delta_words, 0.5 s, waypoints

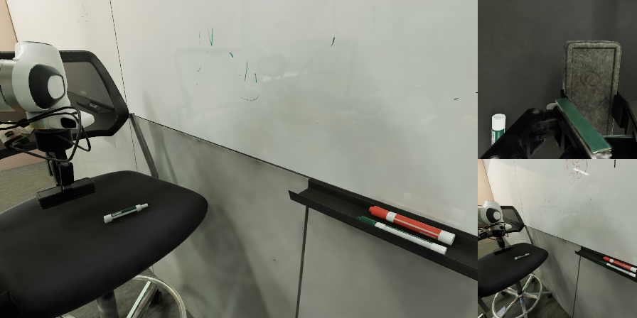R -449 338 631, -6 100 -1, -71 -3 71, 47. Camera 301, 0 37 93, 100 0 0

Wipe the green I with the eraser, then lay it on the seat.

R left 3 down 39 near 10 tipnear 2 tipright 1 close 40
